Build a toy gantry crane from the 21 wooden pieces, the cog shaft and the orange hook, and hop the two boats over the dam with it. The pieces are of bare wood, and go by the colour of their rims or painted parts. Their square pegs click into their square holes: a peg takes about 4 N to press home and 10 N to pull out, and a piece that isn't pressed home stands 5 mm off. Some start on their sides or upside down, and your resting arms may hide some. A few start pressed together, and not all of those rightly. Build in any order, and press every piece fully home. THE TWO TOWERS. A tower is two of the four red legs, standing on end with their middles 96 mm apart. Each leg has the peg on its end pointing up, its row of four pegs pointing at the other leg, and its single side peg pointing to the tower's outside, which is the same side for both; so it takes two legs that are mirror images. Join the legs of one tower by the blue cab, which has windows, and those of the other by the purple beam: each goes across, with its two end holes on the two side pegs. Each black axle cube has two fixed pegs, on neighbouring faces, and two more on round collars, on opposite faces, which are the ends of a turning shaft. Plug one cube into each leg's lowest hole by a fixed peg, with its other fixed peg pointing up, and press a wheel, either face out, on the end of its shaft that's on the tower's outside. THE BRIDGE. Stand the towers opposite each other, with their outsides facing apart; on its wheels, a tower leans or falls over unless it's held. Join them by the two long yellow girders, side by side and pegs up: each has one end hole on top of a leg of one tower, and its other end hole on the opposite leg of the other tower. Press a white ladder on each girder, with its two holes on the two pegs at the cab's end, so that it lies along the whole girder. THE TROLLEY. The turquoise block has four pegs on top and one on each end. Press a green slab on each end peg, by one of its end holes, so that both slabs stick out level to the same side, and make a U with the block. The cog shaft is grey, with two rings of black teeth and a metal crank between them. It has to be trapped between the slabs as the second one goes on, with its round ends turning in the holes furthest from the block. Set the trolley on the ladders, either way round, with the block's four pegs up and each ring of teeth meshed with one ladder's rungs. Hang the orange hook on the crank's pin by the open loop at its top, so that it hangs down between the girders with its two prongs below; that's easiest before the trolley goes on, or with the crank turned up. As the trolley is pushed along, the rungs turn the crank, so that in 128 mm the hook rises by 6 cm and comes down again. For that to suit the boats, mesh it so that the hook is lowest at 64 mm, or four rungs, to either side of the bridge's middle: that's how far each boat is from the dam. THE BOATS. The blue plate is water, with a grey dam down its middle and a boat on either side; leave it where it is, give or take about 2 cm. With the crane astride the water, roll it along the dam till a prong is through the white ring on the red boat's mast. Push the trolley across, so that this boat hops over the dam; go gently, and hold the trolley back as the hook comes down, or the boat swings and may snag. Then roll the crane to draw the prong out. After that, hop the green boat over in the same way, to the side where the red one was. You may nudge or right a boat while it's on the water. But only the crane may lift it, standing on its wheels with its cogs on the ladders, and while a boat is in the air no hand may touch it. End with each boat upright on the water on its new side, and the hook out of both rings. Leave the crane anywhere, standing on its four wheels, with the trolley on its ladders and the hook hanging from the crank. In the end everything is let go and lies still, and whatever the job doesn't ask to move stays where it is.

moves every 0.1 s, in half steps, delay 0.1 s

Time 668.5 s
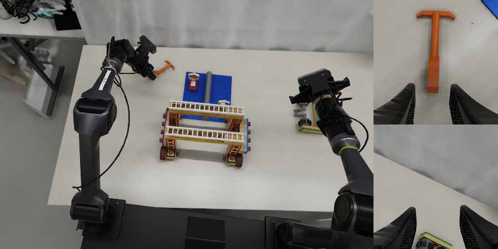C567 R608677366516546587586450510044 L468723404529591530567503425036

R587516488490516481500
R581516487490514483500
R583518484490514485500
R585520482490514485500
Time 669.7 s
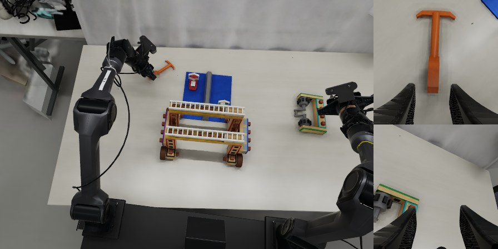C567 R637695359530558576587451504044 L468723404529591530567503425036

R507574471497508543500
R503558475498508534500
R501560470498510536500
R498562468500510538500
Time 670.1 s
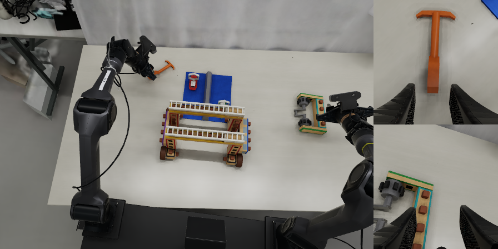C567 R638707355520565573595469501044 L468723404529591530567503425036

R499548472500510532500
R497546472500510532500
R497540474502512534500
R495542472502510532500
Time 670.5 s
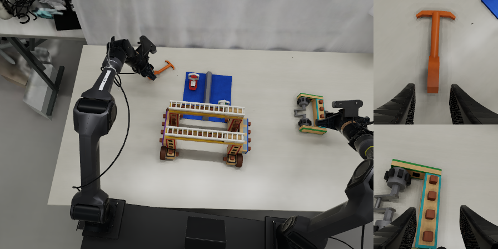C567 R639714352513568572599484497044 L468723404529591530567503425036

R496530478501508524500
R494526485500506520500
R495522491500508518500
R495524493500506518500
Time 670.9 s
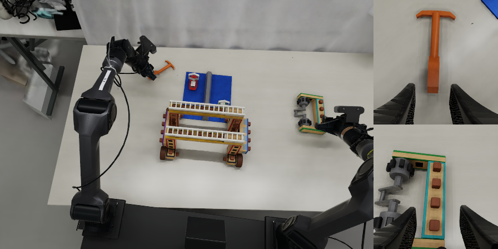C567 R638719349507569572600496494044 L468723404529591530567503425036

R495522493500506516500
R497520492502506516500
R497516494502506514500
R497516494502506514500
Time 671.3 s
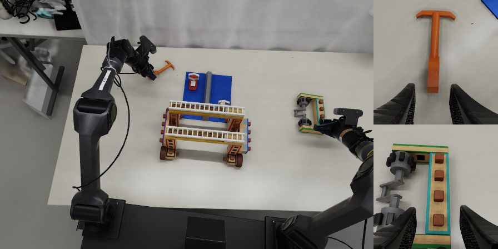C567 R637723348503570571600503492044 L468723404529591530567503425036

R500510496501506512500
R500504496503506508500
R502498498503504506500
R500498498503504506500
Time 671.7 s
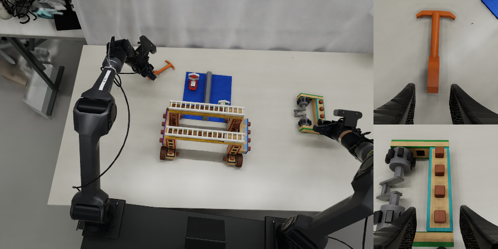C567 R637725348502570571599507490044 L468723404529591530567503425036

R500498498502504504500
hold
hold
hold
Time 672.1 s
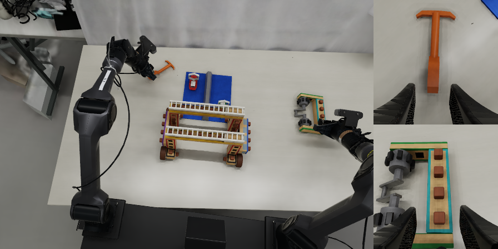C567 R638724348502570572599508489044 L468723404529591530567503425036

hold
hold
hold
hold
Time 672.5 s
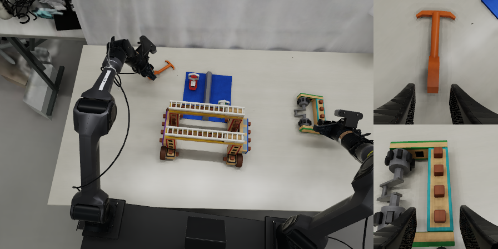C567 R637725348502570572599509489044 L468723404529591530567503425036

hold
R502512514 L505520506
R501522524 L509534509
R501528530 L512540513
R501520526 L511530509
R501516524 L515522508
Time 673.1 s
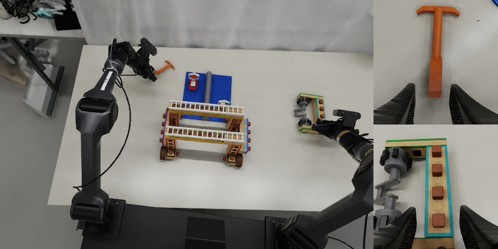C567 R638728351502570572599510488044 L468728405528591529567503426036

R502516522 L513516509
R502516522 L515516508
R504516520 L513516507
R504512516 L511512505
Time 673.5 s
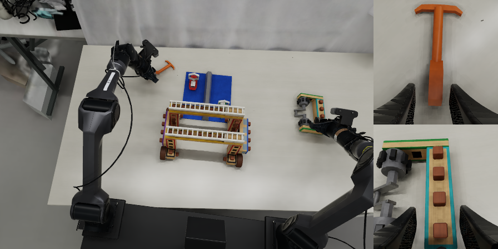C567 R637730353502569572599510488044 L469731406528591529567503426036

R504512514 L511512507
R502514516 L511512507
R502512514 L511510505
R501510512 L510508503
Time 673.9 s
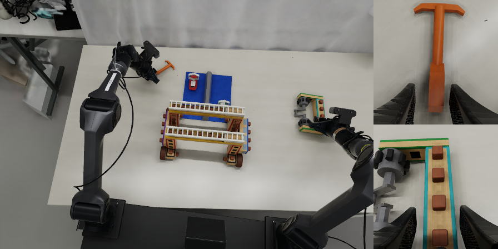C567 R638732354502569572599510488044 L469733407528591529567503426036

R501506512 L508504503
R503504510 L508502503
R503504508 L508500503
R503504506498498498460 L508500503500502498465
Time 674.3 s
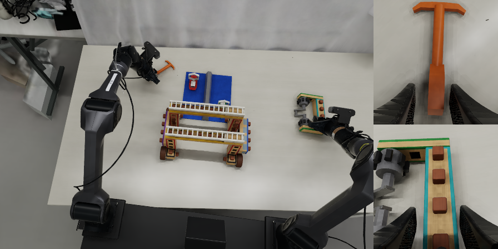C567 R638733355502569572599510488044 L470734407528591529567503426036

R503504506498498498460 L508500501500502498465
R501504506498498498469 L506500499500502498480
R500504504498500500469 L506502495498502498486
R500504502498500500469 L506502495498500498486
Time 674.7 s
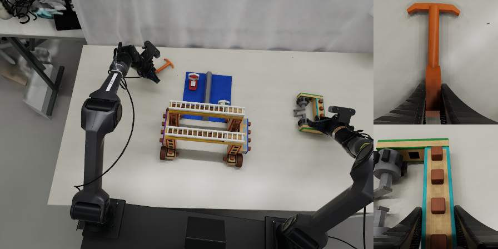C567 R638733356502569572599509489031 L470734408529591530567504426015

L504502496498500498486
L502502496
hold
hold
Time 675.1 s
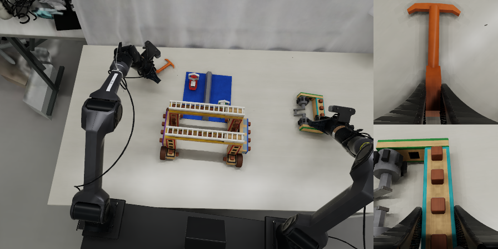C567 R638733356502569572599509489031 L471734407529591530567503426015

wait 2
R500490498 L493482495
R500476498 L489460491500502500490
R502468496 L465460474500510502490
R502460496 L446458464502514502490
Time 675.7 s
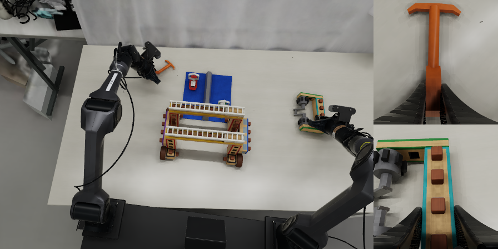C567 R638732356501571571599509489031 L471733405530592527566501424015

R502458500 L440466469504514502490
R502462504 L432476470504514502490
R503468506508500499490 L432482466506514501490
R501468508508500499490 L431484464506516499490
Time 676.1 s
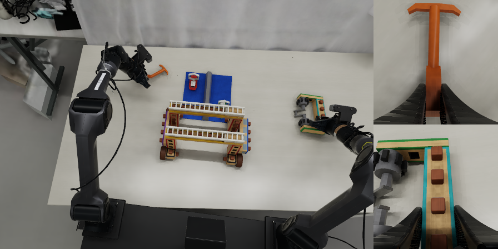C567 R638731354501573569599509489031 L462730398532592522558499419015

R501468510508500499490 L429484462506516499490
R501468510508500499490 L425482462506516501490
R503468508508500499490 L429482462506516501490
R501474508508500499490 L429486458506516501490
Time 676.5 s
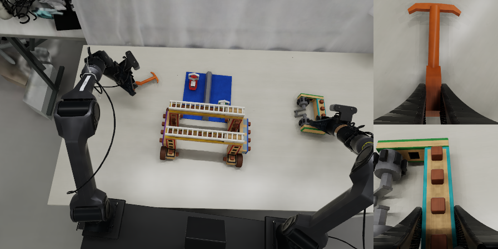C567 R638729355502572569599508489031 L450729389535592519549499413015

R499482506 L433488457504516502490
R496490504 L437490459504516502490
R496494502 L454490471502512500490
R496498502 L465500478502510500490
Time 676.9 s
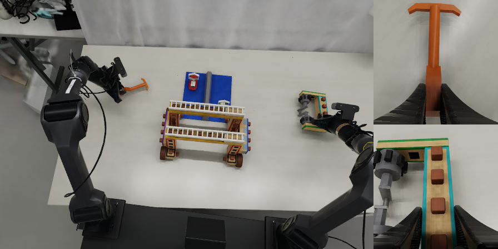C567 R638727356502570571599508489031 L440729382536592517541501409015

L474508483502506500490
L478510484502506500490
L479510488
L479508494
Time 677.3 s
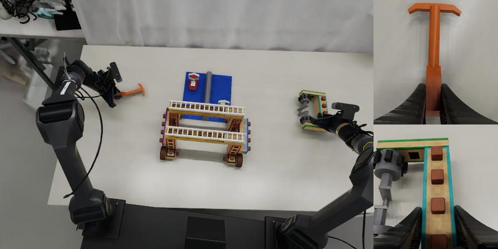C567 R638727356502570571599508489031 L438731379538591515538499407015

L482504500
L486504504
L489506505
L491508505
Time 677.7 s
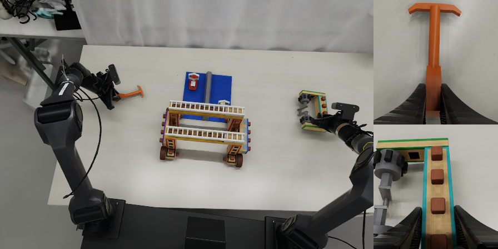C567 R638727356502570571599508489031 L436732378538591515537500407015

L490512503
L490514503
L492514503
L492510503
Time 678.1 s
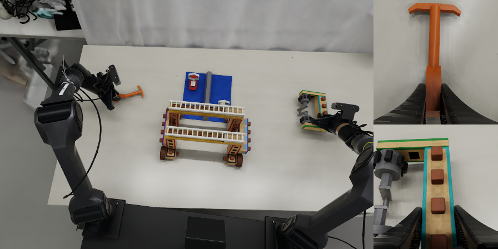C567 R638727356502570571599508489031 L436734378538591516537501407015

L492506503
L492504503500500500509
L492504501
L492504503500500500521
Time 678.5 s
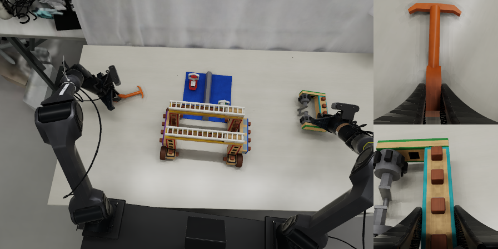C567 R638727356502570571599508489031 L436734378538591516537501407015

L492504501500500502520
L496502502500500502510
L498496502
L498496502
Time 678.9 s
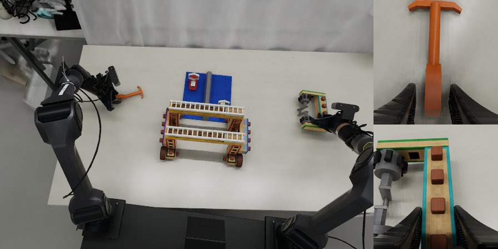C567 R638727356502570571599508489031 L435735378538591516537500407034

hold
hold
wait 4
L492476497
L483454494
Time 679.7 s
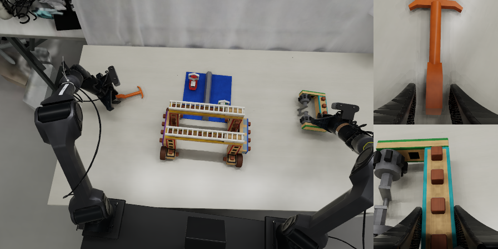C567 R638727356502570571599508489031 L435735378537591516537501407034

L479442490498490498500
L481438488491480495500
L491456491485468494500
L499474494481460492500
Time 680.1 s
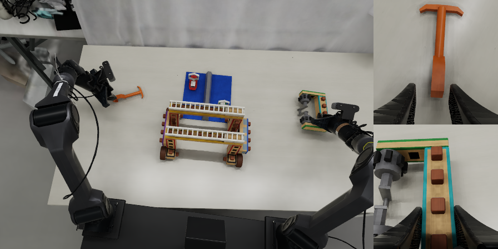C567 R638727356502570571599508489031 L432726378537591518545499411034

L506486495479456492500
L508488497477456493500
L510488499479456492500
L514488500479456492500
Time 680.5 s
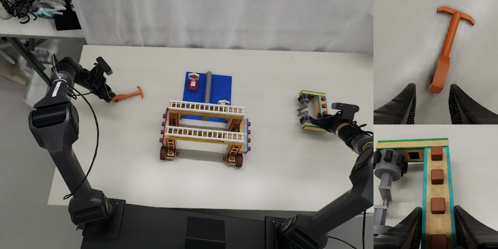C567 R638727356502570571599508489031 L431724379535592517566489426034

L516490498479456492500
L514490500481456492500
L514490498481456492500
L514490500481456492500
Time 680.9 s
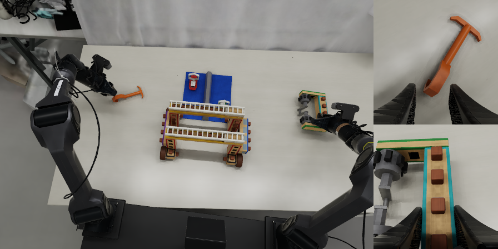C567 R638727356502570571599508489031 L432723380533593517581481444034

L514488500481454494500
L514488500481454494500
L514488500481456494500
L514488500483456494500
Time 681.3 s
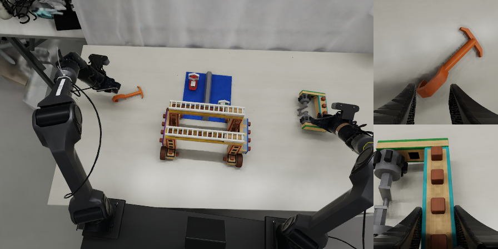C567 R638727356502570571599508489031 L433722381531594516593474473034

L514488500483456494500
L514488500483454494500
L514486500483454494500
L514486500483454494500
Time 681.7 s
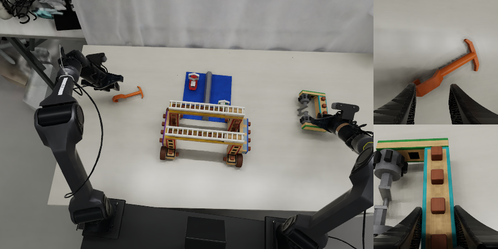C567 R638727356502570571599508489031 L435721382529594516595470500034

L512486501485456494500
L512488501485456494500
L512488501485454494500
L512486501485454494500
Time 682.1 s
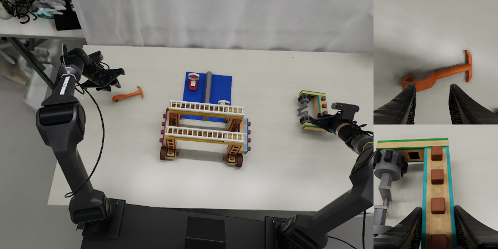C567 R638727356502570571599508489031 L436720382528595516591469527034

L514486500485454494500
L512486501485454494500
L512486501485454494500
L512486501485454496500
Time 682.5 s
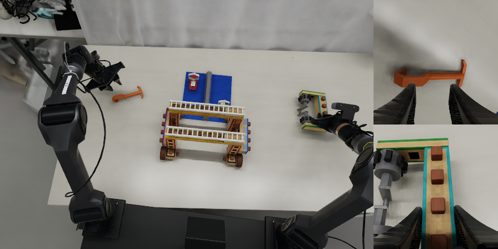C567 R638727356502570571599508489031 L437718384526595516579470553034

L512488501487454495500
L512488501487454495500
L512488501487454493500
L512486503487454493500
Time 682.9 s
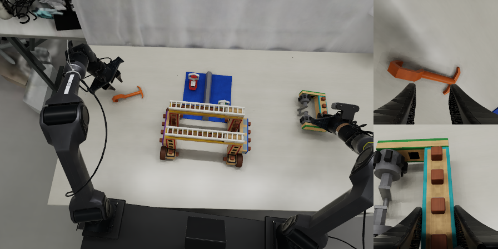C567 R638727356502570571599508489031 L438717384524596516561472574034

L512486501487454493500
L512488501487454495500
L512492499487454495500
L512492499487454495500
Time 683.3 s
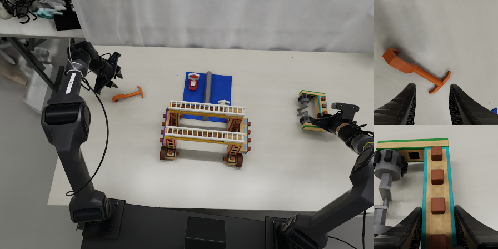C567 R638727356502570571599508489031 L439715386522596517538476589034

L510490499487454495500
L510490501487454493500
L510490501489454493500
L510494499489454493500
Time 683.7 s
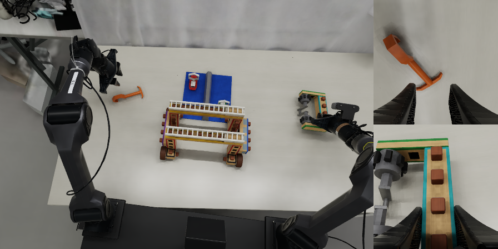C567 R638727356502570571599508489031 L440713387521596518512480597034

L512496497487452495500
L512494499487452495500
L512494499489452493500
L510496499489454493500
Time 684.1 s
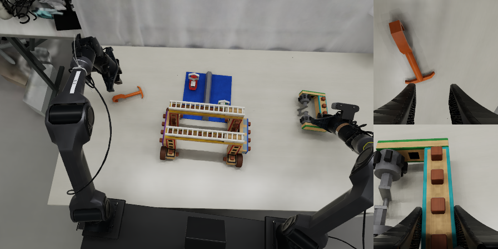C567 R638727356502570571599508489031 L441711388518597518485485598034

L515522488483458494500
L518542482481464496500
L516546480482476498500
L514550480484488498500
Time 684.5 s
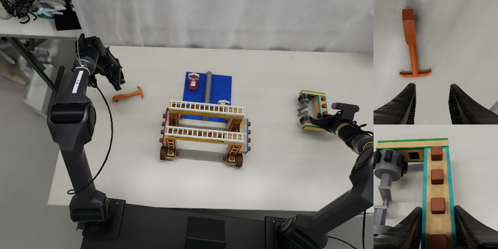C567 R638727356502570571599508489031 L443714387517597515464492593034

L510548481486496500500
L510546483488500499500
L510542485490500501500
L511536487492500501500
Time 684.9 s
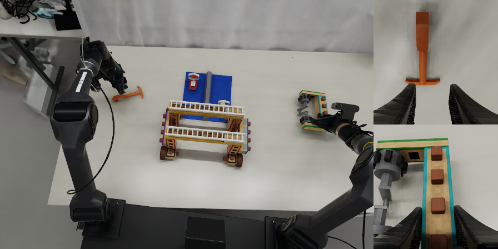C567 R638727356502570571599508489031 L444719385517598511462497593034

L509532489494500501500
L509532489494502501500
L507532489494502501500
L507532487494502499500
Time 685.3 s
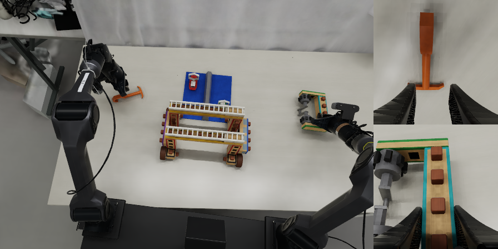C567 R638727356502570571599508489031 L445722384517598510462498592034

L507526489494502499500
L507520491
L505514491
L505512493
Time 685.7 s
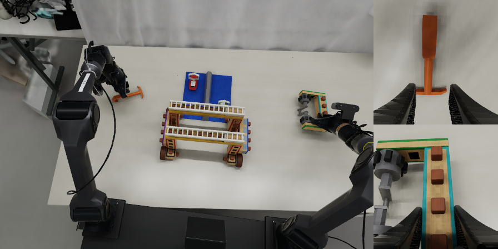C567 R638727356502570571599508489031 L445724383517598508462499592034

L505512493
L505512493
L505510493
L505508493
L504504496
